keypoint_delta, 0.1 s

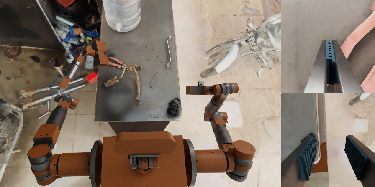R 329 1037 397, 1 94 34, 100 0 -2, 37. L -192 1219 738, 56 75 35, 20 29 -94, 0. Camera 1246, 1 94 35, 100 -1 0

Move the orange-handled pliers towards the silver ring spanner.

R500500500504500500495500500 L479501487508499487509501488
